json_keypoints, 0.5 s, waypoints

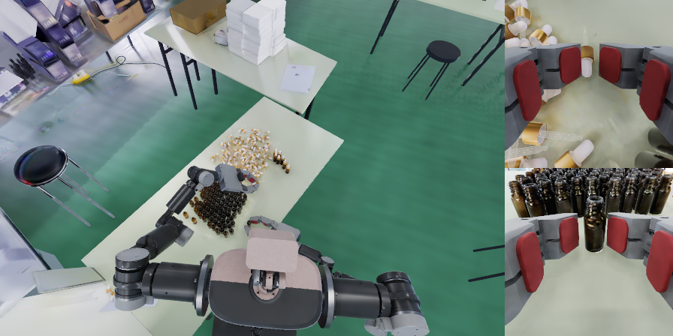R 342 78 25, 43 84 -32, 89 -46 -2, 24. L 579 58 17, 30 -65 -70, -93 -36 -6, 15. Camera -89 38 1300, 51 3 -86, 8 -100 1
{"right": {"points": [290.1, -23.3, 63.7, 322.6, 88.0, 25.8, 361.6, 67.6, 24.8]}, "left": {"points": [543.5, 135.7, 101.0, 563.1, 51.3, 16.1, 595.7, 63.9, 18.3]}}

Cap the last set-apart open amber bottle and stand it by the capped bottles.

{"right": {"points": [290.0, -23.2, 63.7, 323.1, 87.8, 25.9, 360.8, 68.0, 24.9]}, "left": {"points": [545.7, 139.3, 104.3, 566.5, 55.1, 19.7, 597.8, 67.4, 21.8]}}
